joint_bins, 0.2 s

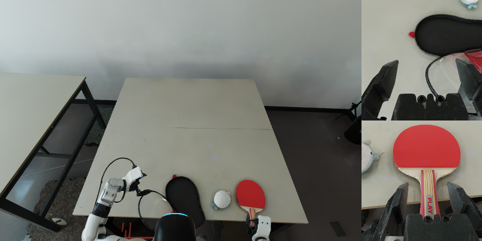R joints 47 -77 16 -3 78 -37 2, 182 -363 42, 88 -11 -46, -13 -99 -1, 58. L joints -35 78 -17 -3 -50 36 -61, 298 158 165, 34 -73 -59, -90 -44 3, 84. Camera -73 -16 1034, 67 1 -74, 1 -100 -1

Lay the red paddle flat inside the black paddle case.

128 128 128 128 128 129 128 177 128 127 128 128 128 128 128 254
